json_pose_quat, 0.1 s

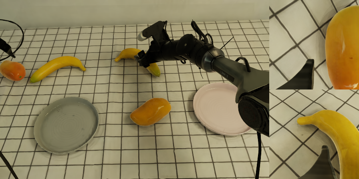R 599 15 52, 60 52 -60, 66 -75 0, 65. L 531 479 73, 42 -3 -91, 76 -53 37, 86. Camera 23 31 579, 62 3 -78, 0 -100 -4
{"right": {"position": [0.599, 0.015, 0.052], "rotation": [0.155, -0.839, -0.314, -0.417], "gripper": 0.065}, "left": {"position": [0.531, 0.479, 0.073], "rotation": [0.116, 0.856, 0.469, 0.184], "gripper": 0.086}}

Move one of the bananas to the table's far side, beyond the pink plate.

{"right": {"position": [0.606, 0.017, 0.031], "rotation": [0.157, -0.841, -0.315, -0.411], "gripper": 0.064}, "left": {"position": [0.526, 0.466, 0.101], "rotation": [0.117, 0.898, 0.379, 0.191], "gripper": 0.087}}
